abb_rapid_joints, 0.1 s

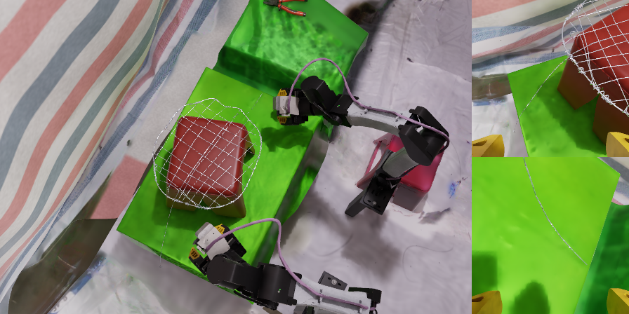R joints -7 85 47 -4 -13 -41, 403 -240 131, 74 13 -66, 47 -80 38, 60. L joints 17 79 99 -59 25 19, 358 264 385, 79 -20 -58, -25 -97 0, 59. Camera 212 365 1583, 15 -26 -95, -86 -50 0
T_ROB_R: MoveAbsJ [-6.8,85.4,47.1,-4.1,-12.6,-40.9], vmax, fine, tool0;
T_ROB_R: g_MoveTo 59.9;
T_ROB_L: MoveAbsJ [16.8,78.8,98.6,-59.1,25.3,19.4], vmax, fine, tool0;
T_ROB_L: g_MoveTo 58.8;

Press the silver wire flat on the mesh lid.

T_ROB_R: g_MoveTo 60.0;
T_ROB_L: MoveAbsJ [16.7,79.1,98.2,-60.5,25.5,19.8], vmax, fine, tool0;
T_ROB_L: g_MoveTo 59.7;
